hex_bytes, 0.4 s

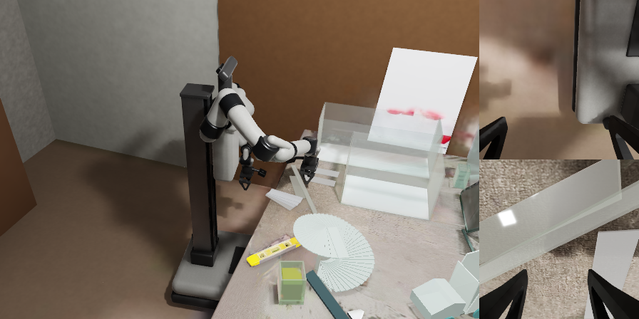R 315 1202 1601, 0 100 1, 33 0 94, 54. L 43 1527 1983, 1 100 0, -20 0 -98, 89. Base. Camera 1249, 0 56 83, 100 0 0

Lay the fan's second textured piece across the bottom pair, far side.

95757180B7FA81986761A800800800800800800012800800800
